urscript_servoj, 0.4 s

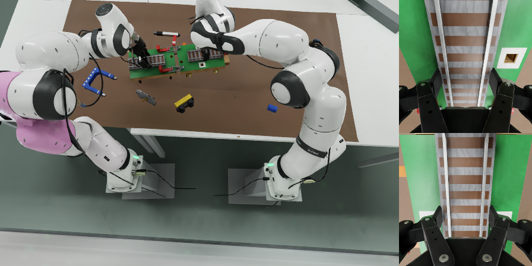R joints 31 27 8 -91 -3 118 119, 527 24 84, 0 0 -100, -98 -22 0, 67. L joints -45 -13 31 -143 -11 139 -104, 468 297 87, 6 -26 -96, 98 21 0, 66. Camera -195 18 1042, 30 1 -95, 5 -100 1
servoj([0.5471, 0.4660, 0.1371, -1.5950, -0.0482, 2.0645, 2.0738]) # right
rq_move(61) # right
servoj([-0.7777, -0.2250, 0.5493, -2.4944, -0.1853, 2.4288, -1.8171]) # left
rq_move(62) # left

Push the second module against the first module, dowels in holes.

servoj([0.5705, 0.4962, 0.1459, -1.5505, -0.0499, 2.0542, 2.1106]) # right
rq_move(177) # right
servoj([-0.7798, -0.2227, 0.5502, -2.4945, -0.1837, 2.4277, -1.8178]) # left
rq_move(179) # left
